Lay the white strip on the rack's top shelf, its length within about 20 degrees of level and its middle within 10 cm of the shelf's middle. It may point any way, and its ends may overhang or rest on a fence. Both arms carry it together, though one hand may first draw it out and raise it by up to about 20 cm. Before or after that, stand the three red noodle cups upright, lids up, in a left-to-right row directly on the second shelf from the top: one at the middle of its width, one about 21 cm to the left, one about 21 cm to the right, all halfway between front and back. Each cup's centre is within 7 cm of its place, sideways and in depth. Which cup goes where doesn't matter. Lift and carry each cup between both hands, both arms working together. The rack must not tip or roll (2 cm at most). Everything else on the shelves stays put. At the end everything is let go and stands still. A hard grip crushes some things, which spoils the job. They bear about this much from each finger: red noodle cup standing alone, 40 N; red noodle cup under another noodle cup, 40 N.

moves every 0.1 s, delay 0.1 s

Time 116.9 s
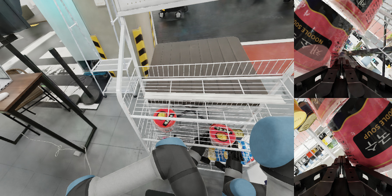C549 R594708317544498590431436533002 L561710337566500575445567549001

R486500479499504500498 L497493481500506499499
R485500478500504500498 L496493480500506498499
R485500477500504500498 L496493480500506498499
R485500477500504500498 L496493480500506498499
R486500479500503500498 L497493481500506499499
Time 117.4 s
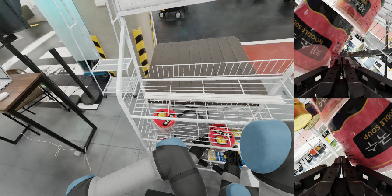C549 R591708311548499588433436536002 L559710332569500572447567552001

R486500479500503500498 L497493481501506499499
R486500479500503500498 L497492480501506499499
R486500478500503500498 L497492480501506499499
R486499478499504500498 L496492479500505499499
R486499478499504500498 L496492479500505499499
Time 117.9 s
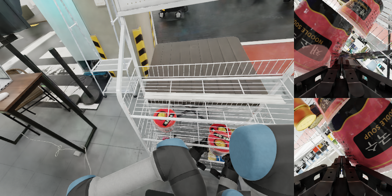C549 R587708305552499585434435539002 L556710327573499568450567554001

R486499478499504500498 L496492478500505499499
R485498478500503500498 L496492478500506499499
R485498478500503500498 L496492478500506499499
R486497478500503499498 L496492478500506498499
R486497478 L497492478501505498499
